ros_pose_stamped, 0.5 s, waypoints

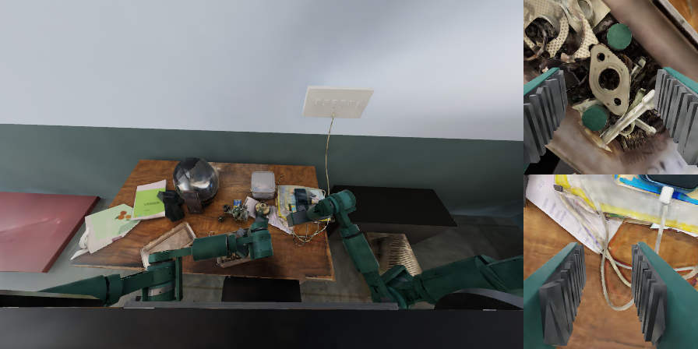R 372 -174 158, 26 5 -96, 21 -98 0, 28. L 295 68 116, 14 21 -97, 85 -53 1, 54. Base. Camera 61 -1 904, 61 0 -79, 0 -100 0
right_pose: {position: {x: 0.3724, y: -0.1743, z: 0.1578}, orientation: {x: -0.985, y: -0.105, z: -0.133, w: 0.013}}
right_gripper: {position: 0.0276}
left_pose: {position: {x: 0.2945, y: 0.0681, z: 0.1160}, orientation: {x: -0.867, y: -0.482, z: -0.114, w: 0.056}}
left_gripper: {position: 0.0543}
base: {forward: 0.0000, left: 0.0000, turn_left: 0.000}

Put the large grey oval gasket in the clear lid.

right_pose: {position: {x: 0.3722, y: -0.1744, z: 0.1576}, orientation: {x: -0.985, y: -0.106, z: -0.133, w: 0.013}}
right_gripper: {position: 0.0269}
left_pose: {position: {x: 0.2969, y: 0.0730, z: 0.0672}, orientation: {x: -0.867, y: -0.482, z: -0.115, w: 0.059}}
left_gripper: {position: 0.0544}
base: {forward: -0.0002, left: 0.0001, turn_left: 0.000}
